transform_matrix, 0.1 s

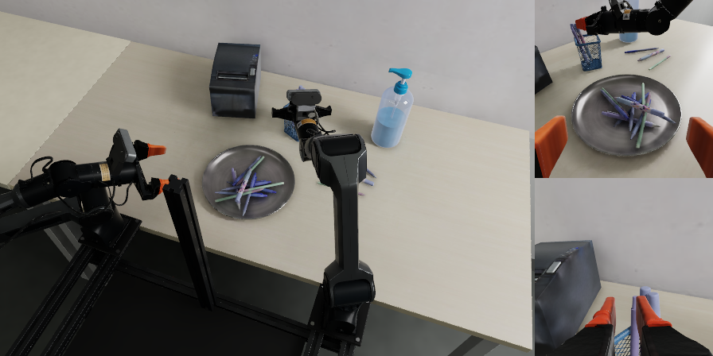R 513 -22 151, 88 47 -9, 46 -88 -7, 18. L 127 177 193, 68 -66 -31, -70 -71 -3, 98. Camera -398 -278 1019, 56 21 -80, 36 -93 0
right matrix: 0.112 0.462 0.880 0.513 -0.024 -0.884 0.468 -0.022 0.993 -0.074 -0.087 0.151; gripper: 0.018
left matrix: 0.201 -0.701 0.684 0.127 -0.243 -0.712 -0.658 0.177 0.949 -0.034 -0.314 0.193; gripper: 0.098

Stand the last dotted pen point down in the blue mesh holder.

right matrix: 0.090 0.552 0.829 0.487 0.294 -0.810 0.507 0.010 0.952 0.198 -0.235 0.166
left gripper: 0.100
